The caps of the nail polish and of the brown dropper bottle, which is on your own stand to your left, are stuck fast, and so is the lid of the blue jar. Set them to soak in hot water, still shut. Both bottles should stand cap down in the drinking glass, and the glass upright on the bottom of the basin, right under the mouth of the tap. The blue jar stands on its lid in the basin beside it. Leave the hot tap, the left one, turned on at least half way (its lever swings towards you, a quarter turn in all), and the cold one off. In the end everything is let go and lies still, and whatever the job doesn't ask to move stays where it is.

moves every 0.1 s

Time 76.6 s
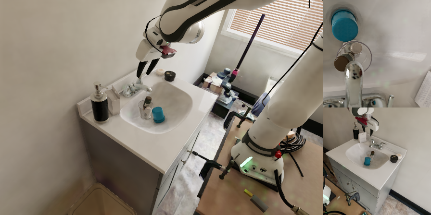C541 R490606423467594497447479418069e600494369

done
